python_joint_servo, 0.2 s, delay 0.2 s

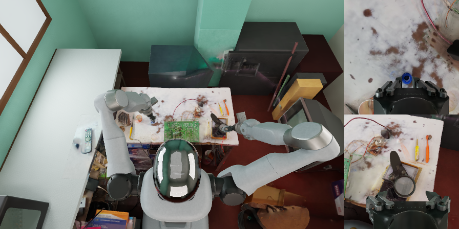R joints -95 -45 21 120 122 -9 5, 435 -341 139, 45 12 -88, 27 -96 0, 91. L joints 134 75 -44 -83 -118 26 17, 533 179 28, 9 -11 -99, -75 -66 0, 23. Camera -138 6 1298, 50 2 -87, 3 -100 -1
right.servo_j([-1.651, -0.787, 0.359, 2.102, 2.133, -0.150, 0.094])
right.gripper.move(0.091)
left.servo_j([2.332, 1.309, -0.774, -1.447, -2.051, 0.454, 0.303])
left.gripper.move(0.023)

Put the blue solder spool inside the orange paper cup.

left.servo_j([2.229, 1.253, -0.720, -1.457, -1.972, 0.471, 0.418])
left.gripper.move(0.012)
